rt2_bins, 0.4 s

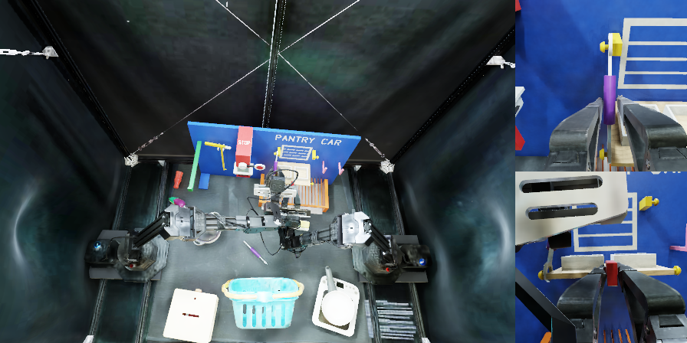R 227 -111 198, 90 -7 44, -8 -100 0, 10. L 281 -43 239, 99 -6 -10, -6 -100 5, 13. Camera -231 66 1244, 45 -4 -89, 1 -100 5

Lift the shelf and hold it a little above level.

0 128 128 123 128 128 128 255 126 127 128 127 129 127 156
